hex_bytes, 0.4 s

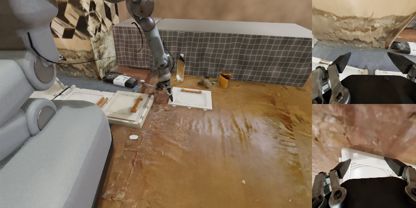R 110 655 994, 28 96 -3, -9 5 99, 99. L -696 427 1154, 12 57 81, 99 2 -16, 101. Camera 666, 0 58 81, 100 0 0

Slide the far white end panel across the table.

7977C18288708249A50C8800800800800800800000
